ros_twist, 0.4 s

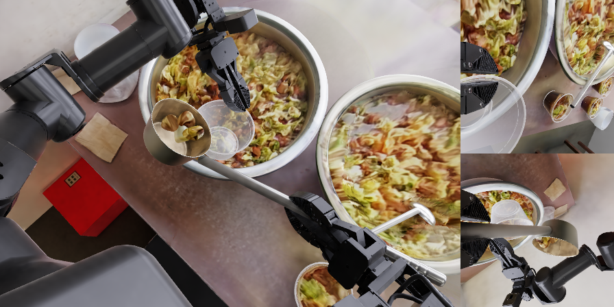R 305 -25 380, 11 91 -40, 58 27 77, 20. L 431 210 248, -19 -75 -63, -93 -7 36, 9. Camera 171 10 962, 21 19 -96, 67 -74 0

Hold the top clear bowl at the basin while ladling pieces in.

right_twist: {linear: {x: 0.000, y: 0.000, z: 0.000}, angular: {x: 0.00, y: 0.00, z: 0.00}}
right_gripper: {position: 0.000}
left_twist: {linear: {x: -0.004, y: -0.022, z: -0.001}, angular: {x: -0.01, y: 0.03, z: -0.09}}
left_gripper: {position: 0.000}
